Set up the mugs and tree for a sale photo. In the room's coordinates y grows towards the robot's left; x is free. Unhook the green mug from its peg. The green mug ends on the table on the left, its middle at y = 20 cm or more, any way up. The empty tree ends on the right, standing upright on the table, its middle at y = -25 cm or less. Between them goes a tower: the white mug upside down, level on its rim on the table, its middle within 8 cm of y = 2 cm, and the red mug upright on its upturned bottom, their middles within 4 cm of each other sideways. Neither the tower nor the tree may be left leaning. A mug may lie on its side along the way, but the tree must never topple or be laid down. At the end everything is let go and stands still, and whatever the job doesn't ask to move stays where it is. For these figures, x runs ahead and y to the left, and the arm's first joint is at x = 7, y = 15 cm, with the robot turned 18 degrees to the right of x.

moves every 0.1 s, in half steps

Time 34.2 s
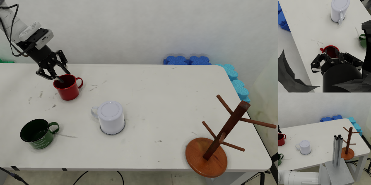C547 R423633392541591499460517410046e352547320

R465518471504492522500
R462524461505492526500
R466528462507492525500
R484538473504494515500
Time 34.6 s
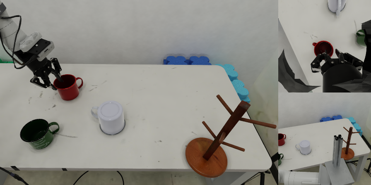C547 R416639386526596505464514408046e351542314

R502546487502498508500
R508548498
R510546497
R506526500
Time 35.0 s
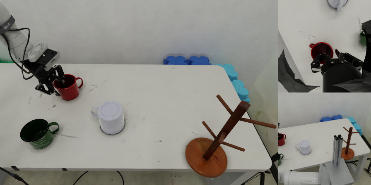C547 R417647385524597505464514408046e351542314

R501510498
hold
hold
R500500500500500500460
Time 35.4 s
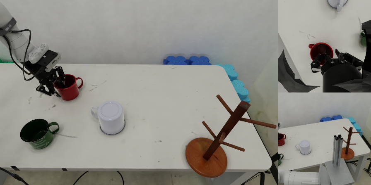C547 R417648385524597505464514408040e352543315

R500500500500500500460
R500500500500500500467
R500500500500500500486
R501500502500500500493
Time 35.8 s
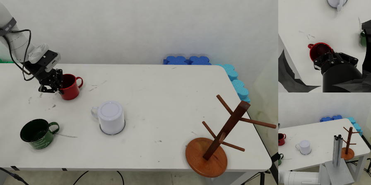C547 R417648385524597505464514408008e352542314

R501500502500500500493
R501500502500500500493
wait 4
R507466494
R514434490
R549414469502496499493
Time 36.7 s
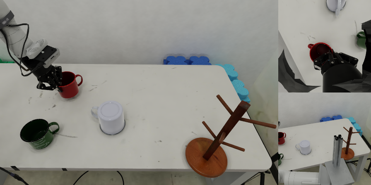C547 R419641383523597504465513407008e354539313

R577416451502492499493
R595426431502494499493
R596436429502496499493
R598446426502496499493
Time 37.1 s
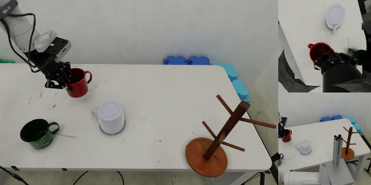C547 R438627370524597506471513405008e362528306

R600450428502494501493
R599452426502492501493e570436453
R601454425502494501493
R599462426502494501493
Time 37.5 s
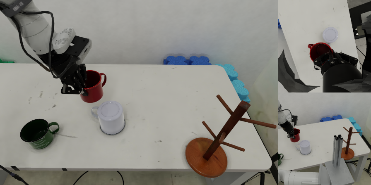C547 R458618355524597508477513404008e375516298

R603468425502492501493
R589496433501494502493
R575522443502496501493
R537538469
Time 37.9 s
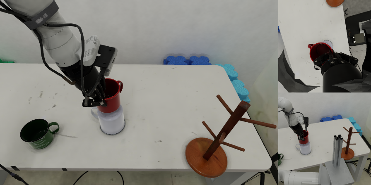C547 R475619343523597509482514403008e388509292

R511538487
R498522499
R498508499
hold
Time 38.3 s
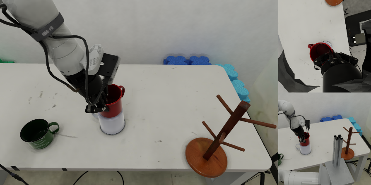C547 R476623342523597510482514403008e389509292

hold
R500500500500500500540
R500498500500500500540
R493468496500500500537
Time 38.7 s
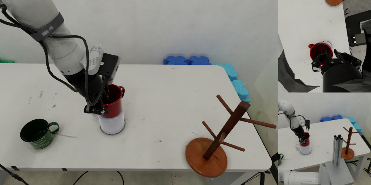C547 R476622342523597510482514403040e389509291

R486440494500500500518
R484416494500500500506
R481410493
R486422496
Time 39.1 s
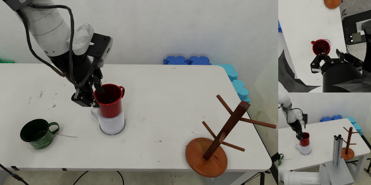C547 R472607340522597509482513403051e386508287

R491438496
R495468497
R500490500
hold
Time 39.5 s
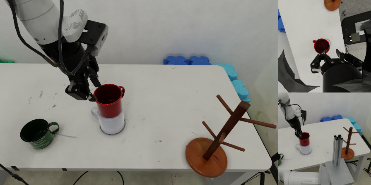C547 R471601340522597510482514403051e385508285

hold
hold
hold
hold
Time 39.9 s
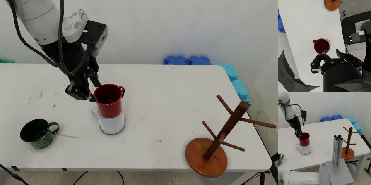C547 R471601340522597509482514403051e385508285

hold
hold
hold
hold
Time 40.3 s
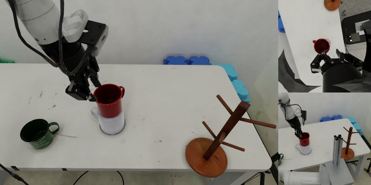C547 R471601340522597509482514403051e385508285

hold
hold
hold
hold
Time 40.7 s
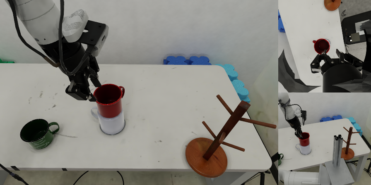C547 R471601340522597509482514403051e385508285

done
